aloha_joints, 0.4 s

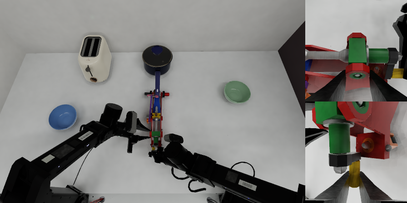R joints 58 73 37 -8 -1 67, 182 -1 62, 33 64 -70, -3 -73 -68, 12. L joints -26 90 48 -10 53 47, 254 25 91, -3 -88 -47, -100 3 1, 26. Camera 56 -1 805, 44 1 -90, 0 -100 -1
[-0.458, 1.577, 0.844, -0.170, 0.928, 0.817, 0.29, 1.007, 1.270, 0.652, -0.134, -0.021, 1.167, 0.14]

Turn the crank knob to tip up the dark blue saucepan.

[-0.457, 1.575, 0.837, -0.169, 0.917, 0.814, 0.00, 1.048, 1.287, 0.795, -0.187, 0.002, 1.209, 0.00]
